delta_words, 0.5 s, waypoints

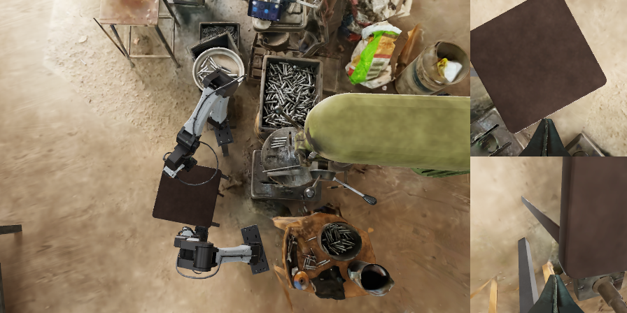R -167 1496 -120, 7 97 22, 16 -23 96, 0. L -241 1234 181, -26 91 -33, -78 0 62, 0. Camera 1666, 0 98 19, 100 0 0

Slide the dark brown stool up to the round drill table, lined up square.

R left 9 down 34 away 5 tipaway 1 ccw 1 tipleft 1 L right 0
